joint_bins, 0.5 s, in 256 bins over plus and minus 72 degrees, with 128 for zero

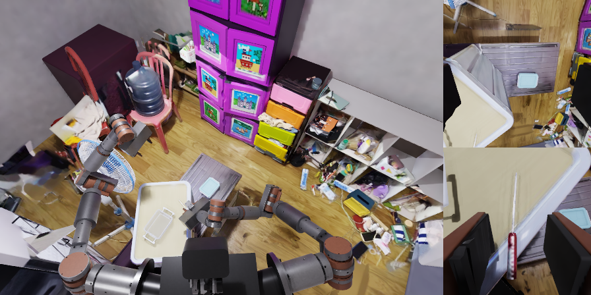R joints -38 106 32 -102 14 104 44, 310 107 408, 50 44 -75, 67 -75 0, 33. L joints -160 -69 129 -91 -57 121 -114, 571 313 552, 20 -7 -98, 80 -57 20, 71. Camera -94 -34 1548, 54 -2 -84, -5 -100 0

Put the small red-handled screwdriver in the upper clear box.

125 130 128 131 123 126 126 117 128 128 128 128 128 128 128 253
